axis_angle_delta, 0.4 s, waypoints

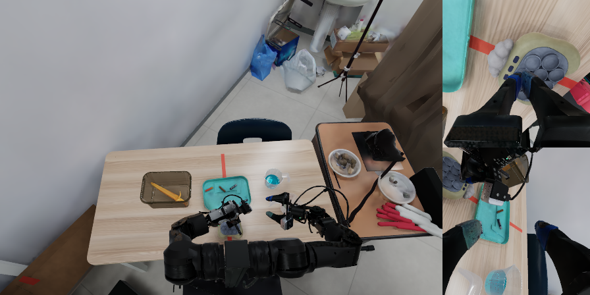R 240 -167 200, 33 90 -26, 55 4 84, 67. L 217 -14 57, 2 -1 -100, -90 -43 -1, 0. Camera -109 45 1244, 53 -2 -85, -4 -100 0

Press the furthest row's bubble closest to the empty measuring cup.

right position: 0.0 0.0 0.0; rotation: 0.31 -0.01 0.95 0.1; gripper: 6.8
left position: -0.4 -2.1 1.0; rotation: 0.48 0.67 0.56 0.5
